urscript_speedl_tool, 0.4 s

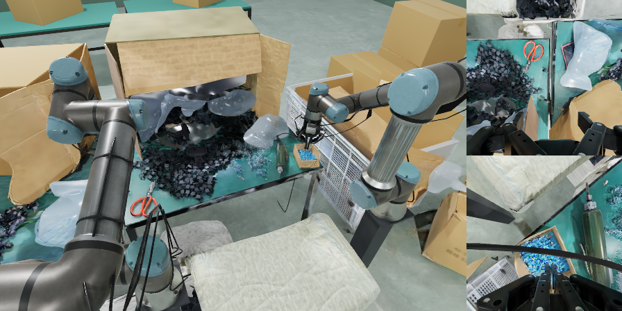R 357 913 1105, 0 100 0, -95 0 31, 5. L -440 580 784, -18 88 44, -93 -1 -36, 87. Camera 1005, 0 66 75, 100 0 0

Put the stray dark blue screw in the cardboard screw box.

speedl(in_tool([0.002, -0.001, 0.093, 0.00, 0.00, 0.00]), a=5) # right
rq_move(255) # right
speedl(in_tool([0.000, 0.000, 0.000, 0.00, 0.00, 0.00]), a=5) # left
rq_move(2) # left
